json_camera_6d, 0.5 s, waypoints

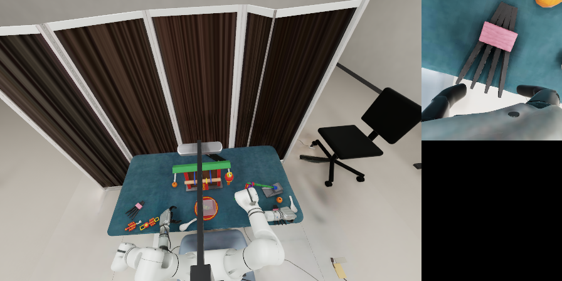R 497 528 1125, 2 66 75, 93 -29 23, 64, tips 0 90 125, -9 142 139, -14 82 80, -29 82 69, -48 84 66. L -235 527 1166, 77 7 64, -46 -63 62, 90, tips -1 72 131, 10 153 139, 14 82 76, 29 81 63, 47 85 58. Camera 1255, -4 -69 -73
{"right": {"position": [0.497, 0.528, 1.125], "rotation": [-0.364, -0.697, 0.618, 0.931, -0.287, 0.225], "gripper": 0.064, "thumb": [0.000, 0.090, 0.125], "index": [-0.009, 0.142, 0.139], "middle": [-0.014, 0.082, 0.080], "ring": [-0.029, 0.082, 0.069], "little": [-0.048, 0.084, 0.066]}, "left": {"position": [-0.235, 0.527, 1.166], "rotation": [-0.445, 0.771, 0.455, -0.463, -0.633, 0.620], "gripper": 0.090, "thumb": [-0.001, 0.072, 0.131], "index": [0.010, 0.153, 0.139], "middle": [0.014, 0.082, 0.076], "ring": [0.029, 0.081, 0.063], "little": [0.047, 0.085, 0.058]}}

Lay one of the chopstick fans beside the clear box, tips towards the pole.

{"right": {"position": [0.496, 0.525, 1.127], "rotation": [-0.394, -0.657, 0.642, 0.919, -0.305, 0.252], "gripper": 0.071, "thumb": [0.000, 0.091, 0.125], "index": [-0.009, 0.142, 0.139], "middle": [-0.014, 0.082, 0.080], "ring": [-0.029, 0.082, 0.069], "little": [-0.048, 0.084, 0.066]}, "left": {"position": [-0.297, 0.381, 1.298], "rotation": [-0.747, 0.626, 0.222, -0.369, -0.669, 0.645], "gripper": 0.096, "thumb": [-0.001, 0.073, 0.130], "index": [0.010, 0.152, 0.139], "middle": [0.014, 0.082, 0.076], "ring": [0.029, 0.081, 0.063], "little": [0.047, 0.085, 0.058]}}
